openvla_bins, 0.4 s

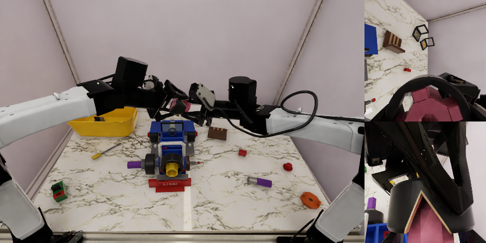R 15 -49 612, -92 -9 38, 27 -86 43, 58. L -18 -61 603, 77 5 64, 50 -67 -55, 78. Camera 647, 1 -76 -65

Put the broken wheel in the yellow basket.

147 131 119 128 128 128 157 129 128 129 130 128 128 103
